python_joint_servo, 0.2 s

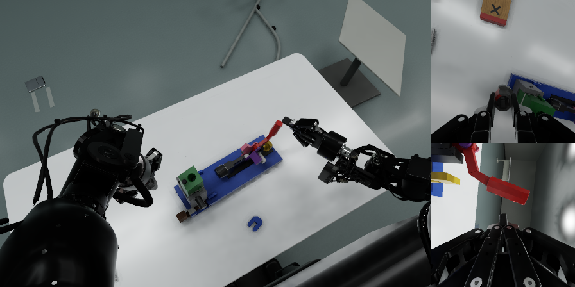R joints 1 -32 51 92 129 7 -20, 421 -207 140, 91 41 -9, 5 9 99, 0. L joints -126 20 66 -82 -29 -33 28, 411 211 193, 14 -9 -99, 41 -90 15, 25. Camera 136 167 847, 40 -20 -89, -45 -89 0
right.servo_j([0.010, -0.563, 0.884, 1.611, 2.250, 0.119, -0.356])
right.gripper.move(0.000)
left.servo_j([-2.203, 0.357, 1.144, -1.432, -0.508, -0.575, 0.491])
left.gripper.move(0.025)

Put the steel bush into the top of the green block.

left.servo_j([-2.268, 0.310, 1.121, -1.473, -0.738, -0.471, 0.600])
left.gripper.move(0.000)
